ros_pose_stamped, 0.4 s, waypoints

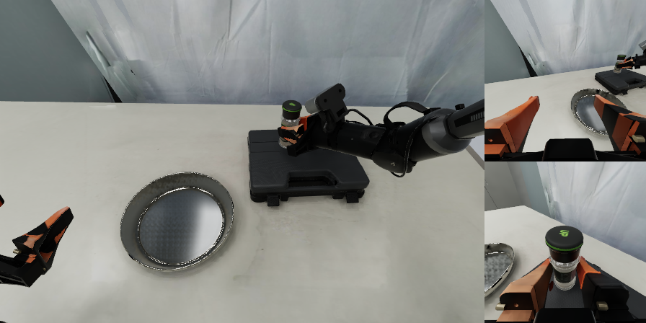R 433 -115 140, 67 65 -37, 70 -72 1, 41. L 163 273 210, 96 -16 -20, -18 -98 -6, 100. Camera -6 -19 485, 69 2 -72, 2 -100 -1
right_pose: {position: {x: 0.4331, y: -0.1154, z: 0.1399}, orientation: {x: -0.765, y: -0.314, z: -0.522, w: 0.209}}
right_gripper: {position: 0.0409}
left_pose: {position: {x: 0.1627, y: 0.2731, z: 0.2099}, orientation: {x: 0.771, y: -0.089, z: 0.630, w: 0.034}}
left_gripper: {position: 0.0998}

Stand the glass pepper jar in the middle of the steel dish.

right_pose: {position: {x: 0.4340, y: -0.1146, z: 0.1456}, orientation: {x: -0.761, y: -0.312, z: -0.528, w: 0.213}}
right_gripper: {position: 0.0000}
